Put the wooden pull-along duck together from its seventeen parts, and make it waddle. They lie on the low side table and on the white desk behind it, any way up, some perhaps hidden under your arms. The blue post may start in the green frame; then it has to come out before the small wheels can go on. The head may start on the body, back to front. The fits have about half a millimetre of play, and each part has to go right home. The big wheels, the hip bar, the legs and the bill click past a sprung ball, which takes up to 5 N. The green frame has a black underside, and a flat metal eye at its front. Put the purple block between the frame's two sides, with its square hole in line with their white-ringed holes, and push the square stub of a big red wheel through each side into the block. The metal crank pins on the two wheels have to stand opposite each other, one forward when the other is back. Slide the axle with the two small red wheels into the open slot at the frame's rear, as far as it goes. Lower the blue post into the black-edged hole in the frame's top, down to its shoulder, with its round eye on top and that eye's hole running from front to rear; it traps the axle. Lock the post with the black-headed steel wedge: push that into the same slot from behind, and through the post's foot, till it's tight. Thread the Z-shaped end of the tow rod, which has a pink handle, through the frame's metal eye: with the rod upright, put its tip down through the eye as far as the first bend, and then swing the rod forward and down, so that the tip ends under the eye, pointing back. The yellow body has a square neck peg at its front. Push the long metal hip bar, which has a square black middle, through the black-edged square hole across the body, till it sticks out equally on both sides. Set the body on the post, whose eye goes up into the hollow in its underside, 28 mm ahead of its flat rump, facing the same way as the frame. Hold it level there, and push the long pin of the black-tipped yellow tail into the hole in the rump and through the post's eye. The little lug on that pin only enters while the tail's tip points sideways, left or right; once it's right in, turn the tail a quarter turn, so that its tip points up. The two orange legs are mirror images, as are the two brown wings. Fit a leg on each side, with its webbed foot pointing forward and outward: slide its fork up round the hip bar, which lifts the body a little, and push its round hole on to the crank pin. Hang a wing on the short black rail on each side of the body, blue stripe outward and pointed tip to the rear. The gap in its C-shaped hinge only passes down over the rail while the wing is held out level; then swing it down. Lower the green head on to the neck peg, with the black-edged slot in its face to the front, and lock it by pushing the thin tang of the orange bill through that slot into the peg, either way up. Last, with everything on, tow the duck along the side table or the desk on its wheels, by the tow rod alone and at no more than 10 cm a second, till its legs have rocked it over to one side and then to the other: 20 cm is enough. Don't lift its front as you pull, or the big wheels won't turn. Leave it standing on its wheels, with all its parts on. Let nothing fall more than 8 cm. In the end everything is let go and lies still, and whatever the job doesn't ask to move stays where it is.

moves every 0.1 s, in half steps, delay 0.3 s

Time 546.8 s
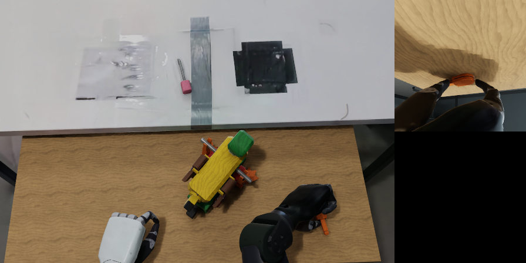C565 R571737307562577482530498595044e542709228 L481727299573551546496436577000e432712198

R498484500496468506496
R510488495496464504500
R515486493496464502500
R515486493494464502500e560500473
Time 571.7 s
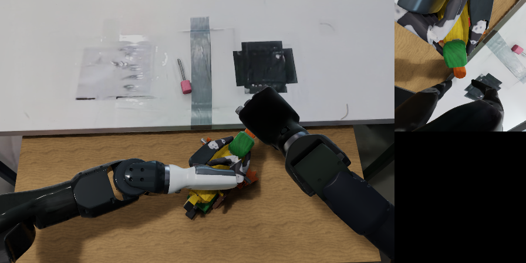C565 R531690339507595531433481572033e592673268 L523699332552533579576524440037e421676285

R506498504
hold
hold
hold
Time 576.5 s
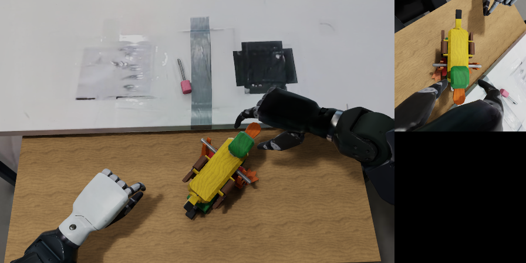C565 R529689333454588491426468560052e599666267 L473713312576558531539423550009e391693235

L451542490470488478500
L447542490470486480500
L447538490473486482500
L453532490477488486500
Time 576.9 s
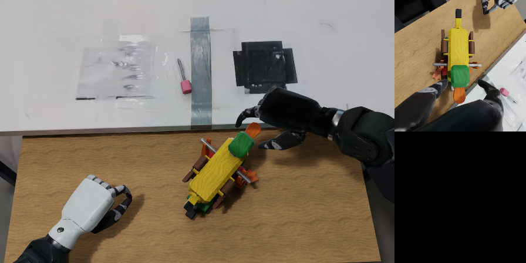C565 R529689333454589491427468560052e600664267 L466720311582551525522431569000e390694230

Re508480505 L461526491481490487500
Re508478505 L475516494489494493500
L479512494494496494500
L481510493491496493500
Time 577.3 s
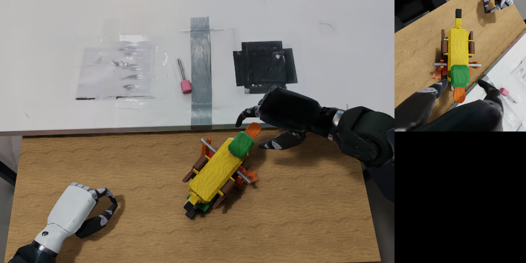C565 R529689333454588491427468560052e601663267 L458726309586545523508443581000e389693226

L477512494491494493500
L480510496492496495500
L482510495492496495500
Re506482506 L482508495494496494500
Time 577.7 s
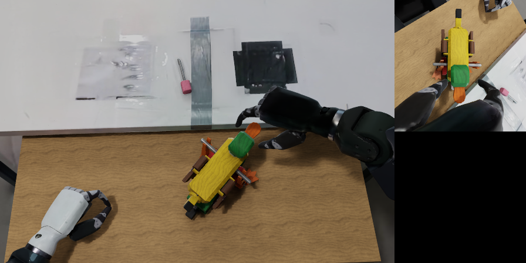C565 R529689333454589491427468560052e602661268 L454728309588542523503447585000e388693224

Re506480506 L484510495494496494500
L488508495494496496500
L492504497
L496502496e492492505
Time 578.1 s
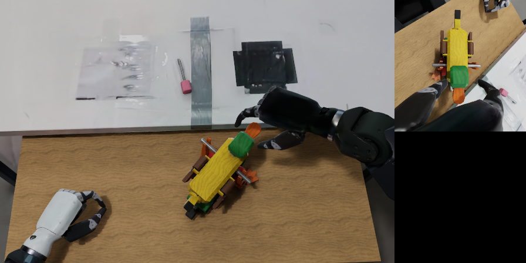C565 R529689333454588491427468560052e602660268 L451730308589540524498451587000e388692223

L496502496e492492505
hold
hold
hold
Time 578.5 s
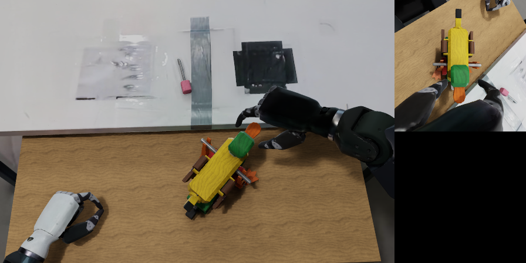C565 R529689333454589491427468560052e603659268 L450731308589539524496454589000e387692223

hold
hold
hold
hold
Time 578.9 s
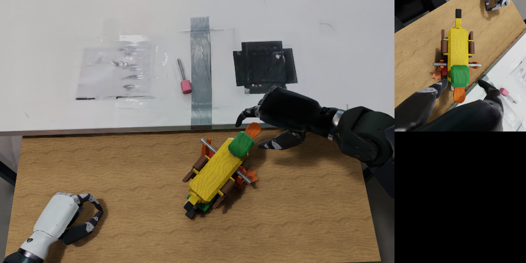C565 R529689333454588491427468560052e603659268 L450731307589539524497454589000e387691223

R496516500
R492530499498500500500
R492534497
R490534495
R490528495
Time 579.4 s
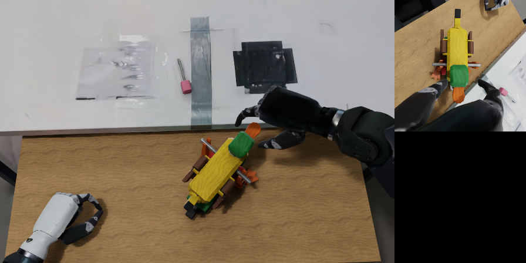C565 R529689333454588492427467560052e603659268 L450731307589539524496454589000e386691223

R490524495e498498504
R492522495e498494504
R496520494
R496512500
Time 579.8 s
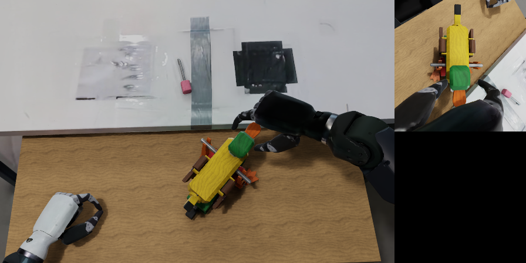C565 R527694333454588492427467560052e601661268 L450731307589539524496454589000e386691223

R494512500
R496514500
R496512498
R498506498e500494504
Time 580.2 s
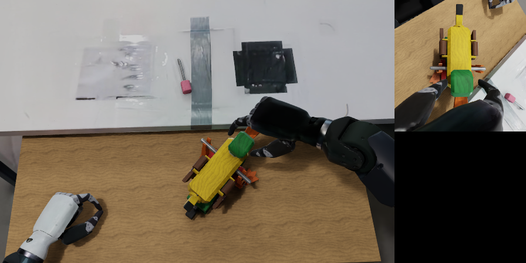C565 R526697332454588491427468560052e601661269 L450731307589539524496454589000e386691223

R498504498498500500460e500492504
R500506498498500498460
R502500502500502500466
R502500502500502500468
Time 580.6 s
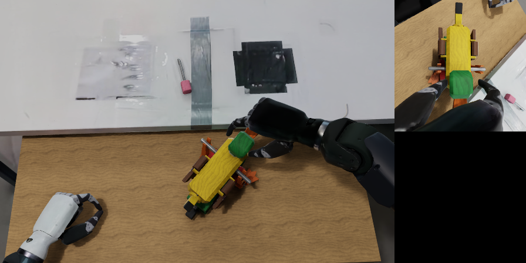C565 R525698332454588490427468560044e601661269 L450731307589539524496454589000e386691223

R502500500500500500468
R502500502500500500468
hold
hold
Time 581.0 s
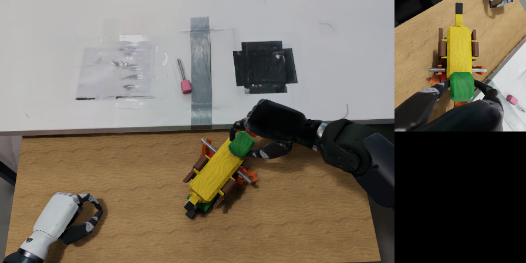C565 R525699332454588490427469560037e601661269 L450731307589539524496454589000e386691223

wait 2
R498496496504500496490
R493492490508500493490
R489490487511498491490
R487490483512496493490
R487492483510496493490
R487494483508496493490e508482501
R491496487506498494490e506480504
